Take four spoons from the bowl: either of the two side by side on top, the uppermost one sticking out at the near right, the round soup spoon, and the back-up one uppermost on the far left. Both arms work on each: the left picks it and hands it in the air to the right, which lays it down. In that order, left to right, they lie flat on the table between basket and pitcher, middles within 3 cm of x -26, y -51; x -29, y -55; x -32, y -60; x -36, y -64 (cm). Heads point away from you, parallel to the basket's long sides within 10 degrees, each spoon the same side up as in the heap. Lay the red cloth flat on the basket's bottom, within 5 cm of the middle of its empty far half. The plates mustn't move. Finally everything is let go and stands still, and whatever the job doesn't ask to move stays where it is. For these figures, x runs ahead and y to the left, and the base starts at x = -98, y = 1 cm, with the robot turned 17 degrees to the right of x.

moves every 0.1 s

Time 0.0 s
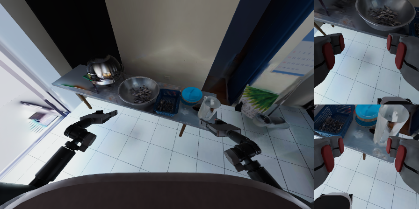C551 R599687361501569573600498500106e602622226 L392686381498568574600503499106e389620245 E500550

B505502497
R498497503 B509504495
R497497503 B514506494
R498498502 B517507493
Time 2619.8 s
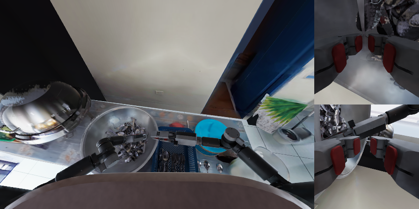C550 R492666321404518520479403491027e610622249 L474715341538582543408537512021e400624247 E500550

hold
R500500500500500500507
hold
hold
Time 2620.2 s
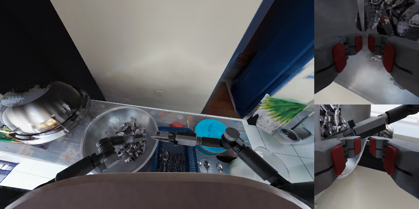C550 R492666321404518520479403491029e610622249 L474715341538582543408537512021e400624247 E500550

hold
hold
hold
hold
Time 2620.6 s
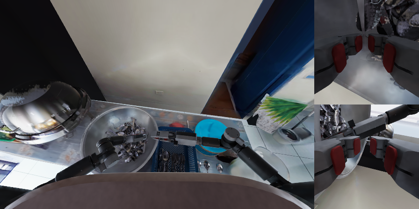C550 R492666321404518520479403491029e610622249 L474715341538582543408537512021e400624247 E500550

hold
hold
hold
R500500500500500500505
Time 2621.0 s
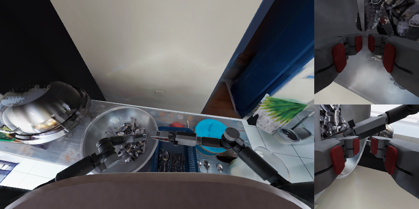C550 R492666321404518520479403491031e610622249 L474715341538582543408537512022e400624247 E500550

hold
hold
R500500500500500500506
hold
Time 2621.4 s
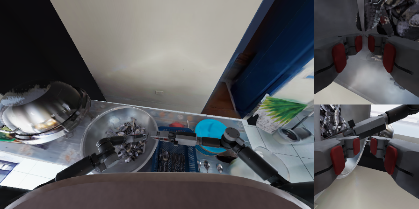C550 R492666321404518520479403491028e610622249 L474715341538582543408537512022e400624247 E500550

hold
R500501500500500500505
hold
hold
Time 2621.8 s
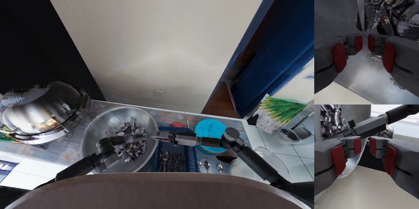C550 R492666321404519520479403491025e610622250 L474715341538582543408537512022e400624247 E500550

hold
R500500500500500500505
hold
L500500499499499500500
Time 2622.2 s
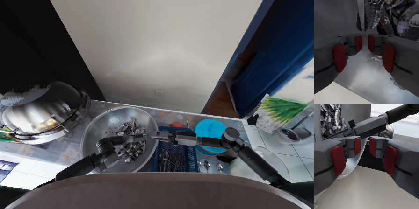C550 R492666321404519520479403491030e610622250 L474715341538582542408537512022e400624247 E500550

R500500500500500500506 L500500498
L501500499499499500500
L501500499499498500500
L501499498498498500500
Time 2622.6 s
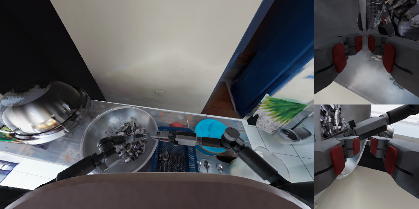C550 R492666321404519520479403491032e610622250 L474715340537583542408537510022e401624247 E500550

hold
L500499499
L500500498499498500500
R500500500500500500506
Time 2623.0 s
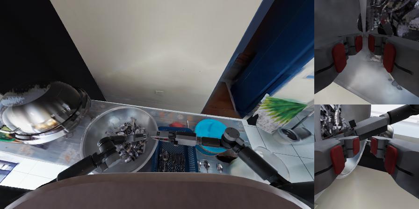C550 R492666321404519520479403491031e610622250 L474715340537583542407537507022e402624247 E500550

hold
hold
R501500500500500500506
hold
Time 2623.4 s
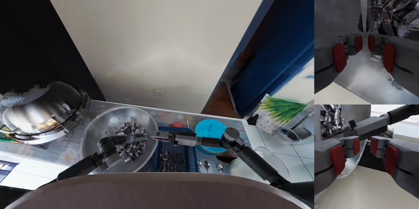C550 R492666321404519520479403491028e610622250 L474715340537583541407537507022e402624247 E500550

hold
R500500500500500500505
hold
hold
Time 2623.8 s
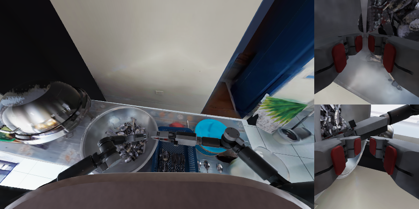C550 R492666321404519520479403491026e610622250 L474715340537583541407537507022e402624247 E500550

hold
hold
hold
hold
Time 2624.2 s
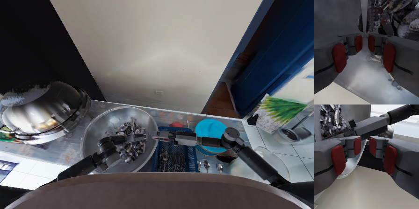C550 R492666321404519520479403491029e610622250 L474715340537583541407537507022e402624247 E500550

R500500500500500500506
hold
hold
R500500500500500500507
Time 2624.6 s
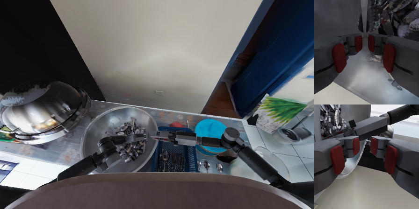C550 R492666321404519520479403491032e610622250 L474715340537583541407537507022e402624247 E500550

hold
hold
R500500500500500500506
hold
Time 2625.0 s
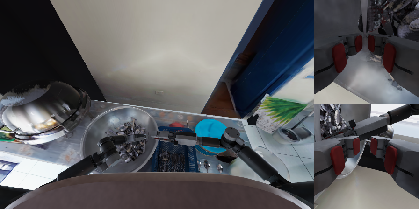C550 R492666321404519520479403491028e610622250 L474715340537583541407537507022e402624247 E500550

hold
R500500500500500500506
hold
hold
